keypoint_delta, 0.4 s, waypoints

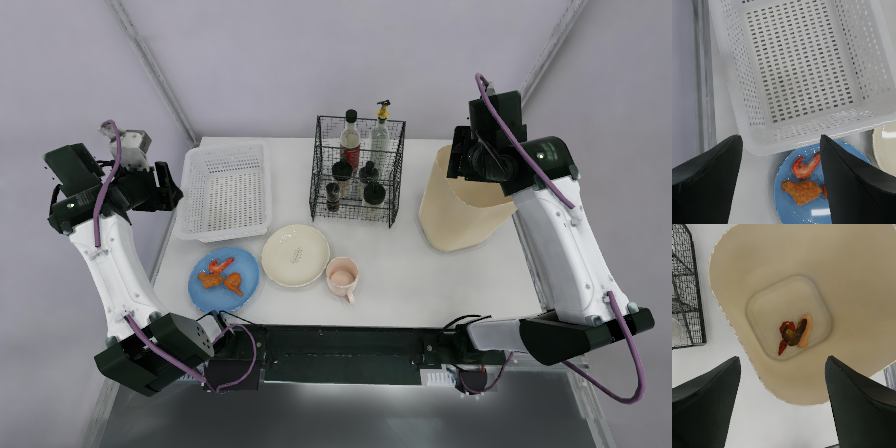R 292 499 439, 26 62 74, 96 -13 -23, 61. L -394 546 416, 8 56 83, 100 0 -9, 56. Camera 837, -1 86 51, 100 1 0

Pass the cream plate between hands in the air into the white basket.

R424547442443510476426482553 L500500500495500501504501500
